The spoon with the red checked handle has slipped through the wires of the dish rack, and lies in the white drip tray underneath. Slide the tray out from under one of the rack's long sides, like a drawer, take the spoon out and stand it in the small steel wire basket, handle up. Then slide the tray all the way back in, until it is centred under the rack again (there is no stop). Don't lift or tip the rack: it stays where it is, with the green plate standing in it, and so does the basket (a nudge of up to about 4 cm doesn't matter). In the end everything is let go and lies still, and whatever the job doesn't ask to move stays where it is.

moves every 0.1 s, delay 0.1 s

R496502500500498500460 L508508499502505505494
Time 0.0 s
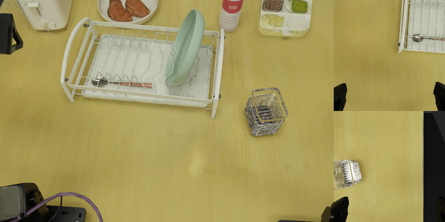C561 R599608338502590544600500495090 L415604349503589545600500493090

R491503500501496501460 L516517498505511510494
R478508501501491502460 L522523496507515514491
R467509502503486502477 L521520498510516516493
R459509503505482503487 L518516502513516517490
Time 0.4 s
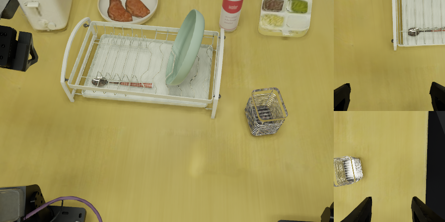C561 R595611337500591542600501499035 L422612346502589546598507480080

R458507504507481504500 L517516505513516517493
R458507505507481505500 L517517506513515518491
R458507506507481505500 L517516506514515518494
R457507507507481505500 L517516506514515517491
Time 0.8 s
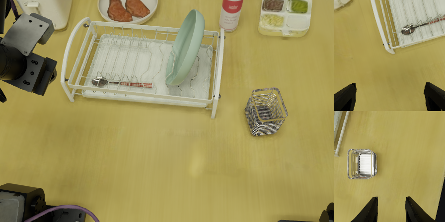C561 R584615337491590542599503515028 L429619345499585552591522465070

R457507507507481505500 L517515506514514517493
R456506507507481506500 L517514507514515517490
R456506506508481506500 L518514507514515517493
R456506506508481506500 L517513507514514517491
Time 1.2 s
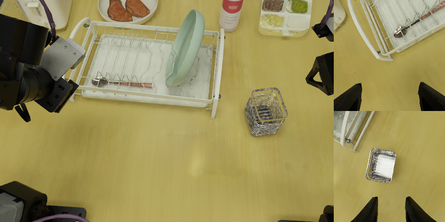C561 R570621338478589541593507536028 L438629344497579561575542449057

R456506506508481506500 L518512507515514516494
R455505507508481507500 L517511507515515516490
R455506507507480507500 L516511507515515515493
R454507506506480507500 L517509508515515515490
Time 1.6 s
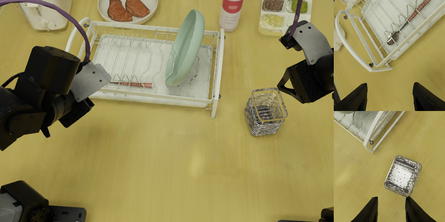C561 R557625339467586538584509553028 L445637344497573568555558440045

R454508507506480507500 L518508508515515515494
R454510506506480507500 L518507508514515515491
R454509506506480507500 L517508508514515515494
R456507505506481507500 L522514509512513513495
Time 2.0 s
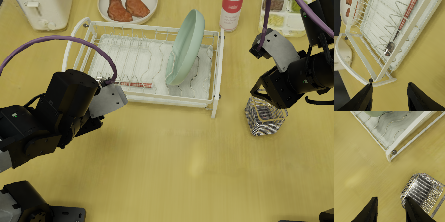C561 R543630339456584533572511569028 L451643344500566575533571438034

R459506505505483506500 L526519509511512511500
R465504504505485506500 L527518510510509508500
R467504504504486506500 L528518512511508507500
R468505503504486506500 L529516514512508505500
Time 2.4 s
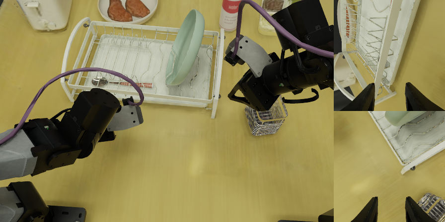C561 R532633340449581528560511579028 L459653344503562578513577438031

R468505502504486506500 L529515515512508505500
R475503501503489505500 L522508513510506502500
R481501501503491505500 L520502513510505501500
R486499501502493504500 L517500512510504500500
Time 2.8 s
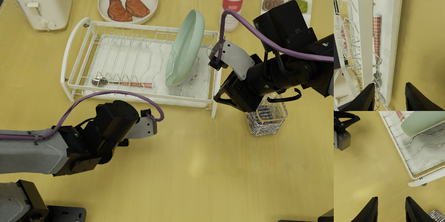C561 R525636341444579524551511585028 L467661347505559581500581441031

R488499500502494504500 L516505509508504502500
R489500499501495503500 L512505507506504502500
R489499499501495503500 L510503506506503501500
R490500499501496503500 L508501506505502501500
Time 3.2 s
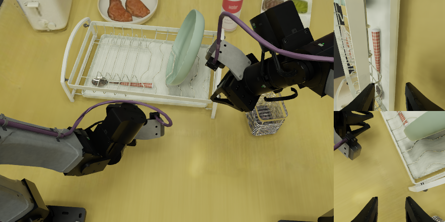C561 R524636341443579523549510587028 L471664349508555583495583445031

R491499499500496503500 L507502505505502501500
R491499499501496503500 L506503504504502502500
R491499499500496503500 L506502504504502501500
R491499499500496503500 L506502504503502501500
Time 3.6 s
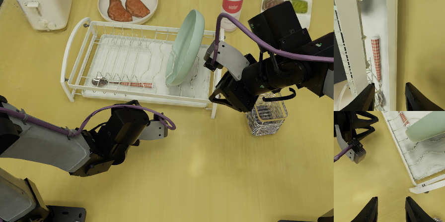C561 R523636341442578523548510587028 L473666350510553584492585447031

R492499499500496503500 L504500503503501500500
R492498499501497503500 L503499502
R492497499501497503500 L502498501
R492497500501497503500
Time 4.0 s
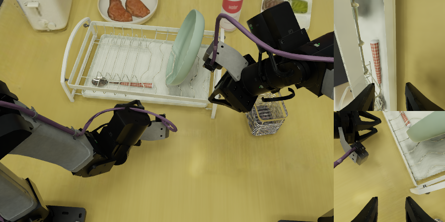C561 R522637341442578522547510588028 L475667351511552585490585449031

R494498500500497502500
R496499500
R498499500
R499497501
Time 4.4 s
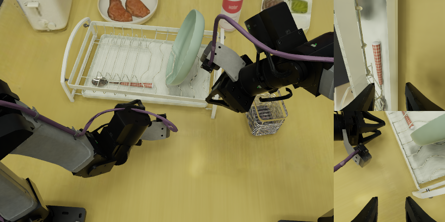C561 R521637341440578520545511589028 L475666351511551585491586450031

R499497501
R500497501
R500497501
R500497501
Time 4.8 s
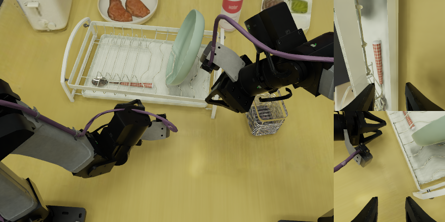C561 R521637341440577520544511589028 L475666351511551585491586450031

R500498501
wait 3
L503499502500501500500
L505499505501502499500
L507502510
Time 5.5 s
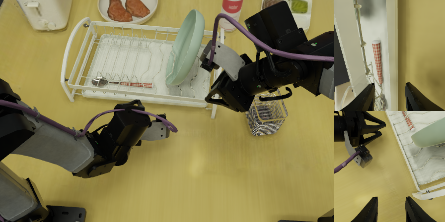C561 R520636341440577520544511589028 L475666351511551585490586450031

L508503514501502497500
L509505517501501496500
L510502520502501495500
L511501521502501494500
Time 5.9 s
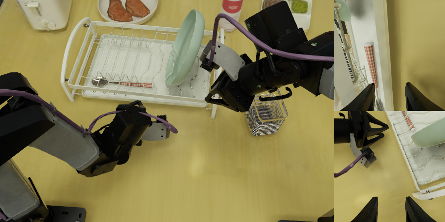C561 R520636341440577520544511589028 L475670353510552585488585449031

L511500520502501494500
L510497517501501495500
L509497515501501496500
L508497514501501496500
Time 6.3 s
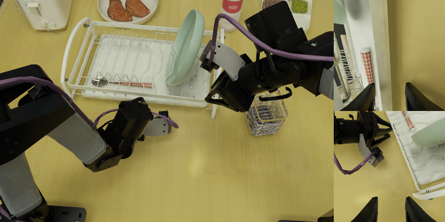C561 R520636341440577520544511589028 L476673357511551585490586450031

L506500513501501497500
L505501512500501497500
L504500511500500497500
L503500511500499497500
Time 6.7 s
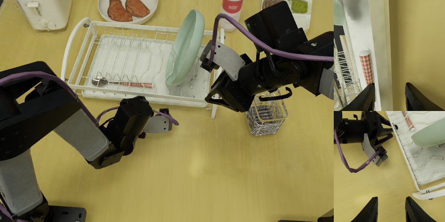C561 R520636341440577520544511589028 L476674360511551585490586450031

L503500509
L503500507
L502500505
L502500505
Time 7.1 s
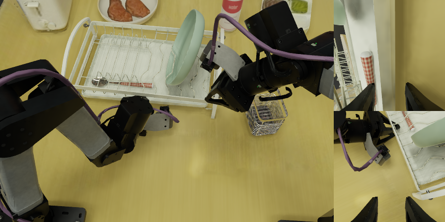C561 R520636341440577520544511589028 L476674361510551586492586450031

L502500505
L502500504
L502500502
hold
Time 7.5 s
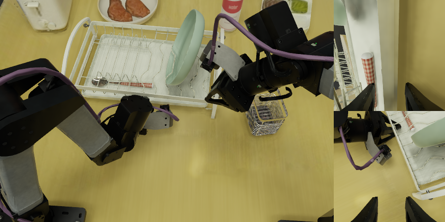C561 R520636341440577520544511589028 L477674362511551585492586450030

hold
hold
L500499500500500500495
L500499499500500500495
L500499498500500500495
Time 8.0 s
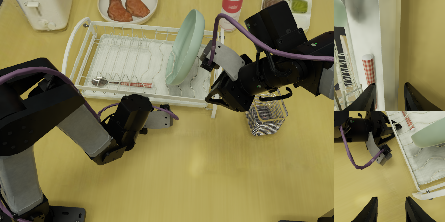C561 R520636341440577520544511589028 L477674362512551585493586450029

L499500498500500500495
L500499498500500500495
L500499498500500500495
L500499498500500500495
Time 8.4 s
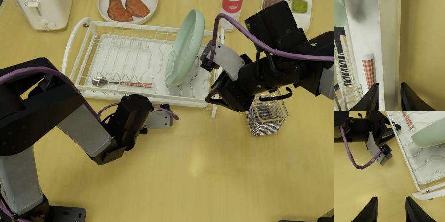C561 R520636341440577520544511589028 L477674362511551585493586449021

L500499498500500500495
L500499498500500500495
L500498499500500500495
L499498499501500500495
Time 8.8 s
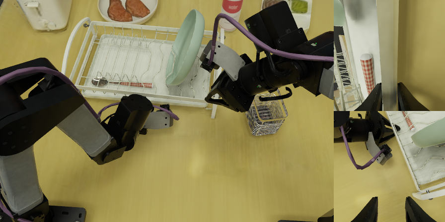C561 R520636341440577520544511589028 L477674362511552585493586449014

L499498499501500500495
L499498499501500500495
L498500498499499501509
L498501496496498501500
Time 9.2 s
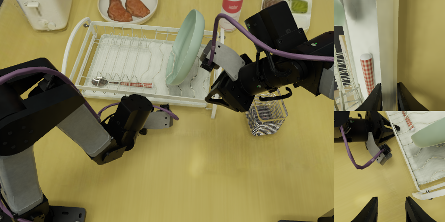C561 R520636341440577520544511589028 L477674362511552585493586449014

L497500494497498501500
L498498493498498501500
L499498490
L498497488
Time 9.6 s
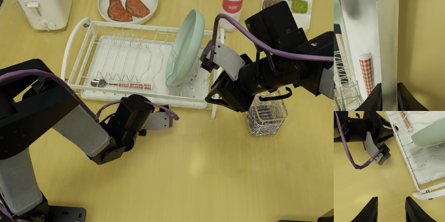C561 R520636341440577520544511589028 L476674361510554584493584447014

L497497486
L496497486
R486505500501497501500 L496497487
R472511499501493502500 L497497489
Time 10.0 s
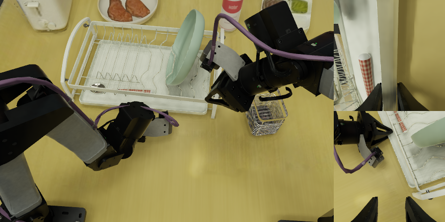C561 R520636341440577520544511589028 L476674355510555583493584446014

R468513500501493502500 L497497492
R464518503501492502500 L497496491
R461517505502492503500 L497496490
R469511506502494503500 L497496492
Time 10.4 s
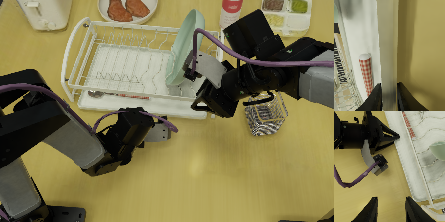C561 R512640339438577515536511592028 L475674352510555583493584446014

R468509507503494504500 L497496492
R467508508503494505500 L496496491
R463511507503492505500 L496496488
R462514506502490505500 L496496488501497500500
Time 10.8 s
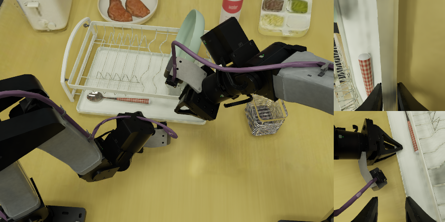C561 R502645339436576511528510595028 L475674348510555583492583445014

R465513506502491505500 L496496488501497501500
R467511506502491505500 L495496488502497501500
R469510505502492505500 L494497487502497501500
R471510506502493504500 L494497488502497500500
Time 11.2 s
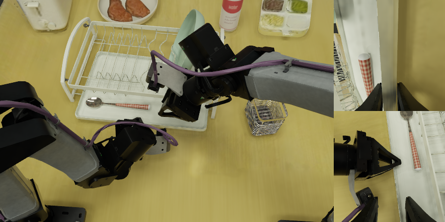C561 R493649341435575507522510597028 L475674344511556582492583445014

R474511506502493504500 L493496488502497501500
R477512507501493504500 L493496488503497501500
R480513507501493504500 L494496488503497501500
R481512507501494504500 L493496489503497501500
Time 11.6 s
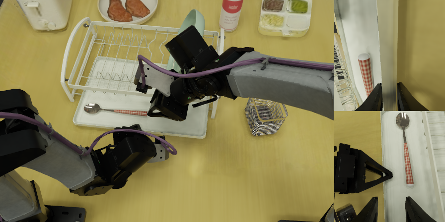C561 R486653343433574504516509598028 L474674338511556582492583444014

R483512505501494503500 L493495489503497501500
R484512504501494503500 L493495489503497500500
R486513502500494503500 L495495490503497500500
R489514501500495503500 L495495493503497500500
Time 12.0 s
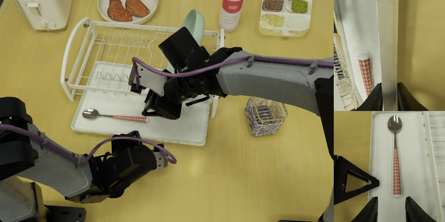C561 R482656345432574503513508599028 L474674334511556582491583445014

R492512500500496503500 L496495497503497500500
R493511500500496503500 L497495499503497500500
R494512499500496502500 L498495500503498500500
R495514498499496502500 L499495501503498500500
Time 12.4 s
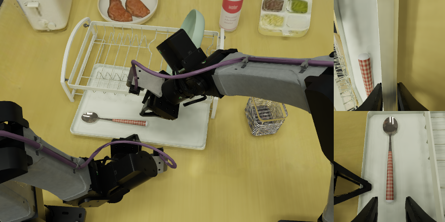C561 R481658345431573502511507599028 L473674332511556582491583444014

R496515497499496501500 L499495502503498500500
R497516497499497502500 L499495502503498500500
R498515497499497501500 L499495502503498500500
R498514496498497501500 L499495503503498500500
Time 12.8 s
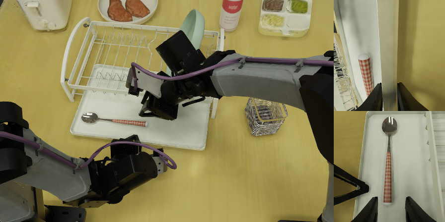C561 R480659346431572502510506599028 L473674331511556582491583444014

R499514495497497500500 L499495503503498500500
R499514495497497500500 L499495503503498500500
R499513495497498500500 L500495503503498500500
R500512496498498500500 L500496502
